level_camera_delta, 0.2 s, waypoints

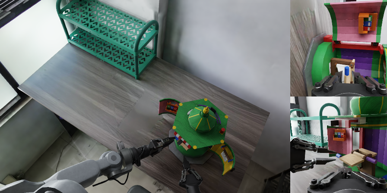R 161 963 286, -14 19 97, 99 0 15, 1. L 119 966 364, 88 17 44, 14 -98 12, 23. Camera 1073, 0 86 52, 100 0 0

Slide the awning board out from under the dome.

R509458481494492498501 L480485484502500498501
